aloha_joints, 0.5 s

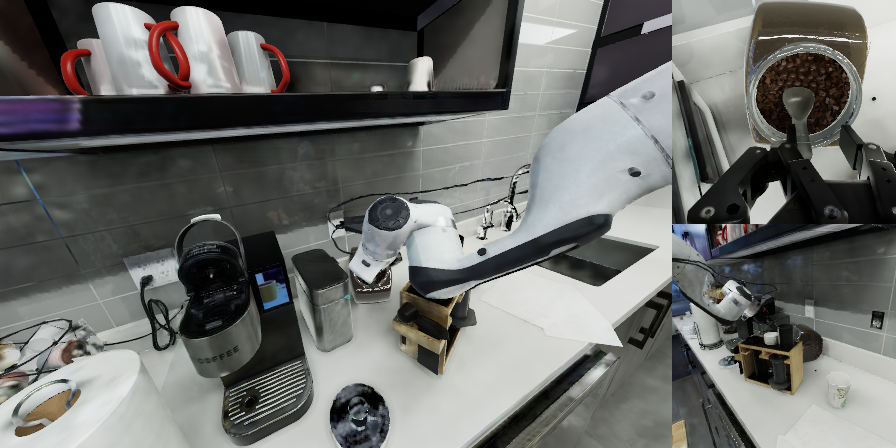R joints 35 13 -8 -110 -54 144 -96, 667 257 187, 64 -23 -73, -31 -95 2, 43. Camera 147 519 550, 90 -26 -34, -31 -94 -11
[0.612, 0.227, -0.146, -1.929, -0.949, 2.509, -1.676, 0.49]

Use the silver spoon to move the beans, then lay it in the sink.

[0.610, 0.209, -0.147, -1.957, -0.953, 2.546, -1.672, 0.49]
